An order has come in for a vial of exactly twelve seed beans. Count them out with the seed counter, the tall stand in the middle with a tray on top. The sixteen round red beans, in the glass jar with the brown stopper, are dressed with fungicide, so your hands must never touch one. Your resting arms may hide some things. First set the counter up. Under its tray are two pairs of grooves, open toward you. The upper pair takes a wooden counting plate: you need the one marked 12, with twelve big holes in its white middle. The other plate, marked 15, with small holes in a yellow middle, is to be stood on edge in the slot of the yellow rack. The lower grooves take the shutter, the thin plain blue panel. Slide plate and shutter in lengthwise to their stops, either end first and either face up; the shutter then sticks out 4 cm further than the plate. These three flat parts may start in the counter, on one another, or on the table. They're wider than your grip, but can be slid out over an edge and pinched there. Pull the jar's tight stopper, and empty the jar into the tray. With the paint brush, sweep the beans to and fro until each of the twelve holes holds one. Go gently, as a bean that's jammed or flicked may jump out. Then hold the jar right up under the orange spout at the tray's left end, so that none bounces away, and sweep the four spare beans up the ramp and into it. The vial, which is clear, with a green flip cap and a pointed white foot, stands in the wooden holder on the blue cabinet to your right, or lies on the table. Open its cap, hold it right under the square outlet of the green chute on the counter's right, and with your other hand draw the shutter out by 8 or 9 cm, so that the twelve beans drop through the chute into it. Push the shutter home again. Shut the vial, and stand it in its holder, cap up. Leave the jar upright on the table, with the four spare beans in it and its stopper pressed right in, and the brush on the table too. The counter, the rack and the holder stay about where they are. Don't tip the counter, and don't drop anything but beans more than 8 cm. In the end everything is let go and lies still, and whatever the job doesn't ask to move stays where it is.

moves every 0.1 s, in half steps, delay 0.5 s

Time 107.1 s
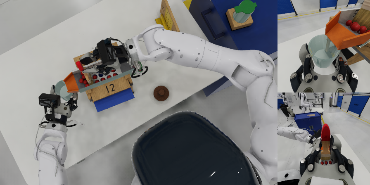C578 R455727322404506471471495596026e594731317 L441777312515523596599489487075e448751180

R479444492
R457462485
R458494481
R469518485
R492532497
R509534501
R524528510
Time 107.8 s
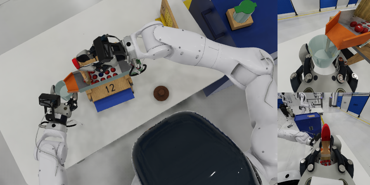C578 R451719321404506472471495596026e592729318 L441777312515523596599489487075e448751180

R534520514
R535514515
R536512513e530512493
R536508513e530510493
R537504516
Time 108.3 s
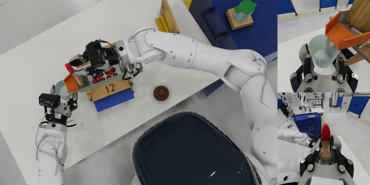C578 R449725320404506471471495596026e589731317 L441777312515523596599489487075e448751180

R539500517
R539498517
R538500514
R538500514
R538498514
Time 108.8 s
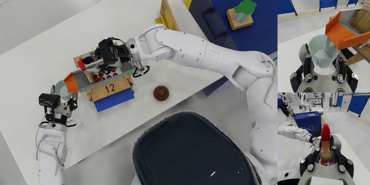C578 R458728324404506471471495596026e597732316 L441777312515523596599489487075e448751180

R537500516
R537500516
R538500514
R540500515
R540500515
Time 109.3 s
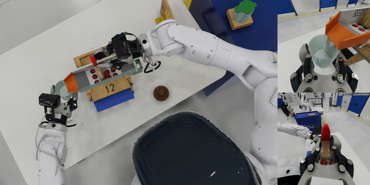C578 R467728328404506471471495596026e605730316 L441777312515523596599489487075e448751180

R537498516
R538500514
R525474509
R510446504
R522446509
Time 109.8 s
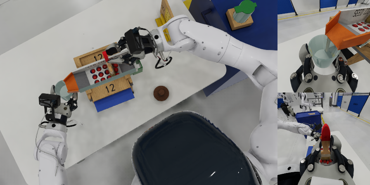C578 R477727331404506471471495596026e612728316 L441777312515523596599489487075e448751180

R545462519
R546496521
R535516515
R511532505
R494534499
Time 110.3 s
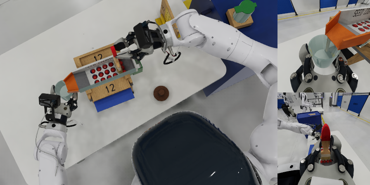C578 R483720333404505471471496595026e617725315 L441777312515523596599489487075e448751180

R477524488
R469518485
R465514485
R465514485
R466506483
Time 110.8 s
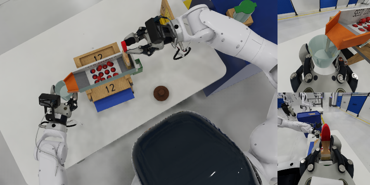C578 R489724336404506471471495596026e620724314 L441777312515523596599489487075e448751180

R463502484
R461498483
R463500484
R464498482
R464498482
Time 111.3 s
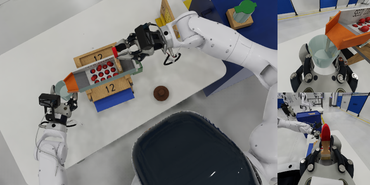C578 R480728333404506472471495596026e615727315 L441777312515523596599489487075e448751180

R463498484
R463500484
R463498484
R463498484
R478498491
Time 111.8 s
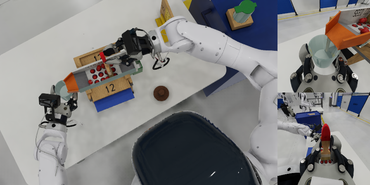C578 R471727329404506472471495596026e607730316 L441777312515523596599489487075e448751180

R480498490
R479500492
R477500488
R487500494
R490498496
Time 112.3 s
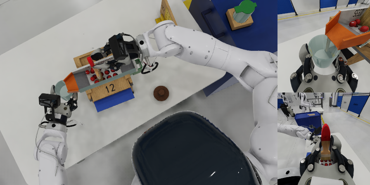C578 R462727325404506471471495596026e600732316 L441777312515523596599489487075e448751180

R488498497
R485498493
R485498493
R485498493
R489498495
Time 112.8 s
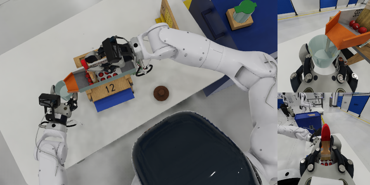C578 R458727324404506471471495596026e597732316 L441777312515523596599489487075e448751180

R497500498
hold
hold
hold
R489496495
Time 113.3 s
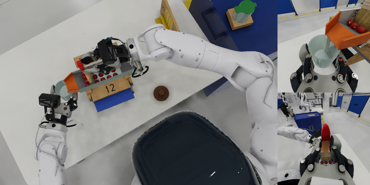C578 R455727322404506471471495596026e594733316 L441777312515523596599489487075e448751180

R479492492
R474488489
R474488489
R474488489
R472488487501500503490
R474488489
R474488489
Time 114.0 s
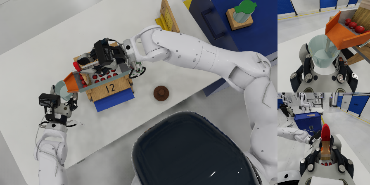C578 R452726321404506471471495596026e591733316 L441777312515523596599489487075e448751180

R485470493
R497456498
R503444502
R504444505
R503466502
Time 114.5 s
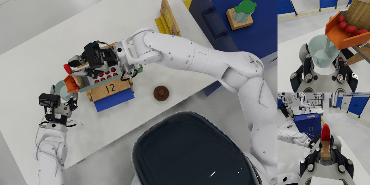C578 R445723319404505472471495596026e586732316 L441777312515523596599489487075e448751180

R502486501
hold
hold
hold
hold
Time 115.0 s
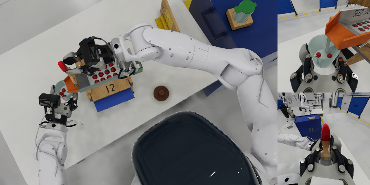C578 R445713319404505471471495596026e584729318 L441777312515523596599489487075e448751180

hold
hold
hold
hold
hold
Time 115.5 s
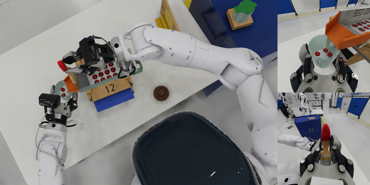C578 R445713319404505471471495596026e584729318 L441777312515523596599489487075e448751180

hold
hold
hold
hold
hold
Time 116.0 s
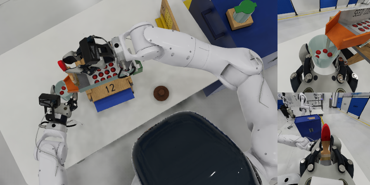C578 R445713319404505472471495596026e584729318 L441777312515523596599489487075e448751180

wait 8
R521502504505500484490
R540504508512500470490
R549496512518498467490
R549496509518498467490
R549498512517500466490
R549500512517498466490
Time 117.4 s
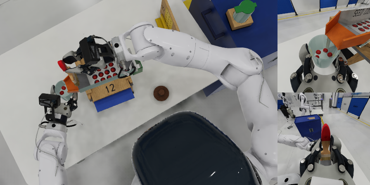C578 R447715319405510471471496596026e585727319 L441777312515523596599489487075e448751180

R549502512517498468490
R549506509517500468490
R551514508515500472490
R554518508514498473490
R559530511513500472490
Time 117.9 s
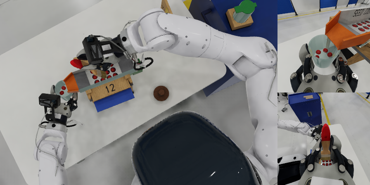C578 R459716321414544474468492594026e591716323 L441777312515523596599489487075e448751180

R559536508511500474490
R564548507509498478490
R568554507510498480490
R574566506509500482490
R577576505508500484490
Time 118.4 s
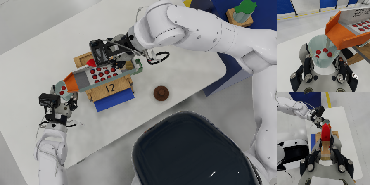C578 R473722324429568481465489593026e595708325 L441777312515523596599489487075e448751180

R580586505505500484490
R580588505504500486490
R578592504504498486490 L477506483
R578594507505498484490 L454514464
R576594507505500484490 L451528443500502500490
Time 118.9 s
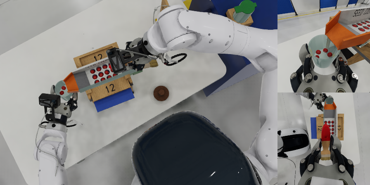C578 R490736325441580487462487592026e606708324 L441777312515523596599489487075e448750179

R575594509506500483490 L466536434500508500490
R574596511507500481490 L493550418498516499490
R571596511507500481490 L505558404497520501490
R570598513507498478490 L514564402497522501490
R569598515508498476490 L514562410497520501490
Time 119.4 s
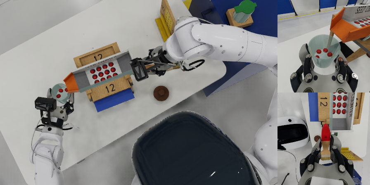C578 R509759328452587491461487591026e620711319 L436779306517522596598489486075e447749176

R567600518509500475490 L513558411497520501490
R565600517510500473490 L514558410497520501490
R564602519510500473490 L513560407497522501490
R561600519509498475490 L515562404497522498490
R561600519507498474490 L510560416497518498490
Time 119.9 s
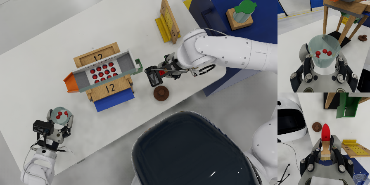C578 R527783332468595499458487590026e627713315 L437792283533522592594489468075e445745169

R560600517507500474490e481542493 L507556429497516501490
R540586508506500483490e482542491 L504542463499510502490e493504531
R520570498501500491490 L499532487
R506550499 L498522499
R506540499 L499520502
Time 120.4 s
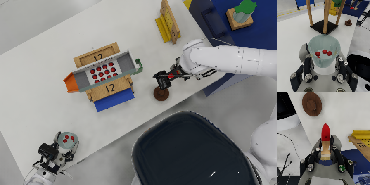C578 R543808339490599508455488588026e625719314 L441806259551522583586489450075e444744169

R502530497 L498514503
R500522496 L498512503
R499516497 L497508501
R501512498 L499504502
R499506497
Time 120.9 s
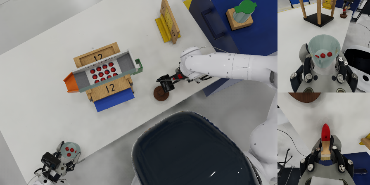C578 R549824341499599511454490588026e622725313 L441814254555523581584489446075e444746175

R499504497
hold
hold
hold
hold
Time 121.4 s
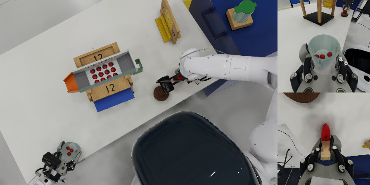C578 R549827341499599511454490588026e621727313 L441816254555523581584489447075e444747177

hold
R500500500501500498524
R500500500501500498524
R500500500500500500520
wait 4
R498468499499500502509
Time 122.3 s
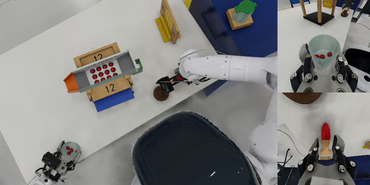C578 R549828340499599511454490588048e621727313 L441816254555523581584489446075e444747178

R496436495499500506509
R482444491494500517506
R476468482488502523500
R475486472483502527500
R471490468483502532500
R474492470484504530500
R475492472484504530500
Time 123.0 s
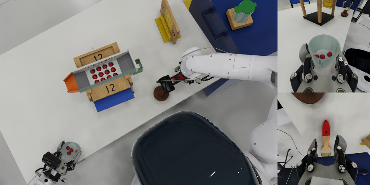C578 R548819339494599509455489589056e624724312 L441816254555523581584489446075e444747178

R475494472484502530500
R478494472483502527500
R478494472483502527500
R476494474485504528500
R483498478485504524500
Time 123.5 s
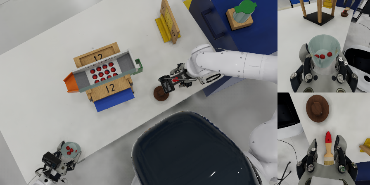C578 R539815331467594494460491591056e631721310 L441816254555523581584489446075e444747178

R486498482487502520500
R488498485490502515500
R490498486493502512500
R491498492495500508500
R493500496
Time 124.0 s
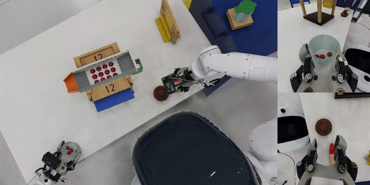C578 R532813324444581482464495593056e634720308 L441816254555523581584489446075e444747178

R495500497
R498498496
hold
hold
hold
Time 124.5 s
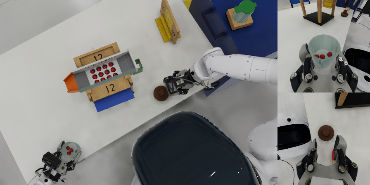C578 R530812322437574479465497594056e634722307 L441816254555523581584489446075e444747178

hold
R482518496
R466536490
R460544485499500502500
R466542486
R478530491
R489514495500500500460
R498504499500500500460
R501502498500500500460
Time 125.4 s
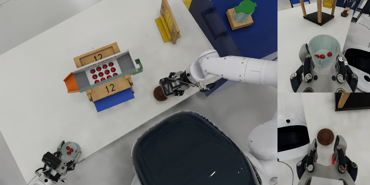C578 R525817320436574479465496594056e631725307 L441816254555523581584489446075e444747178

R501502498500500500474
R501502498500500500474
R501502498500500500474
R501484498
R501466498
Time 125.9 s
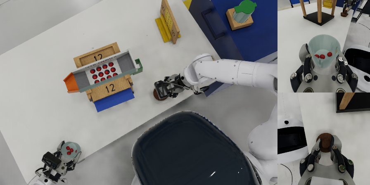C578 R522820319435573479465496594028e627729308 L441816254555523581584489446075e444747178

R499454502
R497450505
R498470503
R498488503
R498496503
R498496503
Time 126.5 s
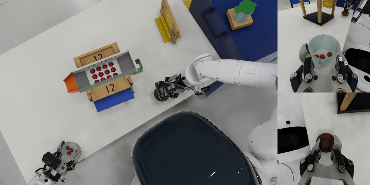C578 R522816319436574478465497594028e629727308 L441816254555523581584489446075e444747178

R498496503
R499496502
hold
hold
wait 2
R476478466
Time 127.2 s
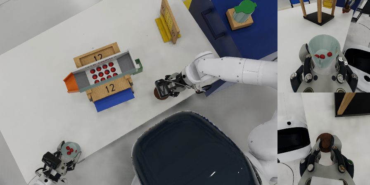C578 R522812319435573479465496594028e630725308 L441816254555523581584489446075e444747178

R451454432
R433440411
R431442410
R423448412
R412452414499496502490
R410464425499494502490
R409474434498494503490e424558497
R405486441e416560490
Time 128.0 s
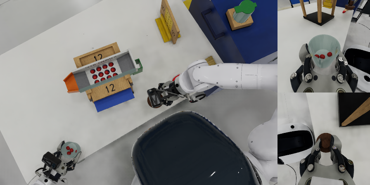C578 R511803305436574480466496594028e627727308 L441816254555523581584489446075e444747178

R399490446499498502490
R395496446499496502490
R394498450499496502490
R396502451499496502490
R399502454
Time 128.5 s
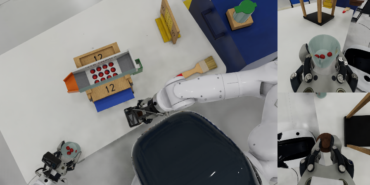C578 R489795287436574477463497593028e611737309 L441816254555523581584489446075e444747178

R418504461500496500490
R433504468
R440504472e439512469
R439504469e441510466
R426504461
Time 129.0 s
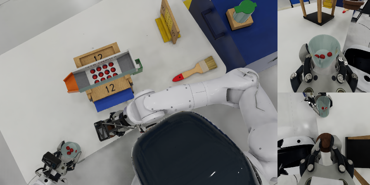C578 R463795275436573475461497592028e587746305 L441816254555523581584489446075e444747178

R413508455497498501490
R414506453
R426508461
R441506470
R454504476
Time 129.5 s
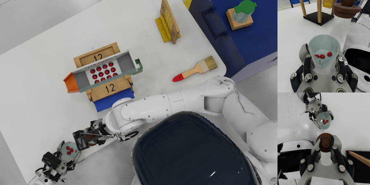C578 R447796268437573474460497591028e568747298 L441816254555523581584489446075e444747178

R470504484
R481502488
R492502495
R495500497
hold
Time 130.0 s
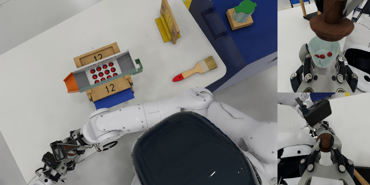C578 R429797259437573473459498591028e552744289 L441816254555523581584489446075e444747178

hold
hold
hold
hold
hold
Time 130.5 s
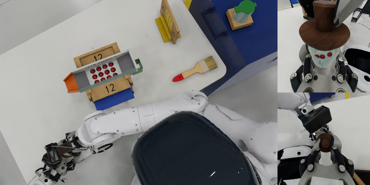C578 R427797258437573473459498591028e549743287 L441816254555523581584489446075e444747178

hold
R504512493503496499490
R509526489504494500490
R507530493
R506530499
R503526499 L500500500500500500531
R502524497 L500500500500500500531
R502516497 L500500500500500500526
R506518499 L500500500500500500508
R507522500
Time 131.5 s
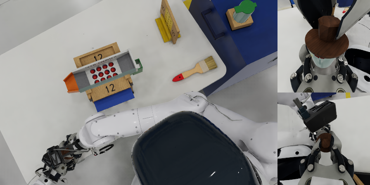C578 R428802257437573473456495590028e548744286 L441816254555523581584489446075e444747178

R507522500
R506514499
R507512500
R507506500500500496528
R507500500500500496528
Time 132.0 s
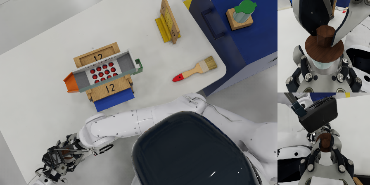C578 R427805256436572473456495590028e548744285 L441816254555523581584489446104e444747178

R506496501501500498523 Le491494506
R503496507500502500506 Le491494506
R501498503 L501504494
hold
hold
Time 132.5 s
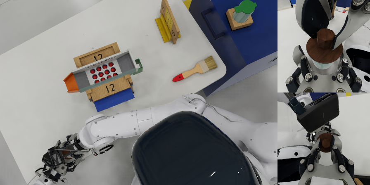C578 R428805255438573472456496590048e548744284 L441816254555523581584489446104e444747178

hold
hold
hold
hold
hold
